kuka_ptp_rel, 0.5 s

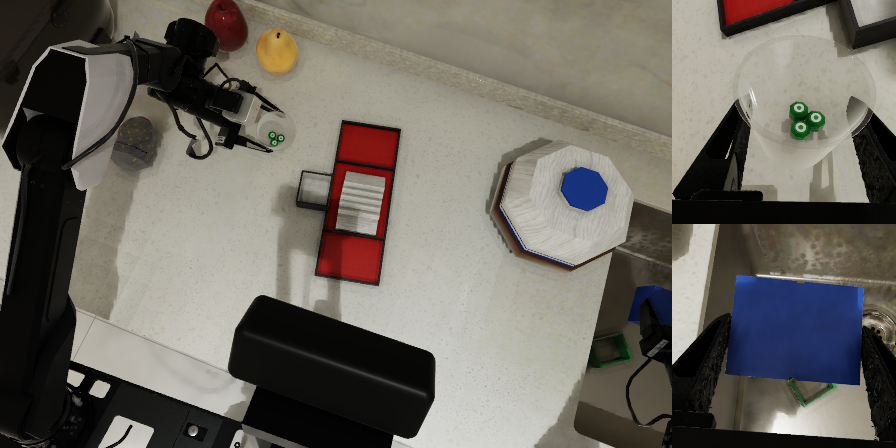R joints -27 121 -21 -82 24 -6, 381 -463 53, 81 -3 -58, -5 -100 -1, 76. L joints 2 135 -104 30 -53 95, 475 212 54, 13 -79 -60, -97 4 -26, 57. Camera 156 0 781, 27 8 -96, 32 -95 1

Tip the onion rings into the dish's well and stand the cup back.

R: PTP_REL {A1 0.35, A2 -2.92, A3 -0.59, A4 2.77, A5 -0.55, A6 0.62}
R: GRIP(98.0)
L: PTP_REL {A1 -7.60, A2 -6.43, A3 6.84, A4 -4.59, A5 17.79, A6 7.52}
L: GRIP(45.8)
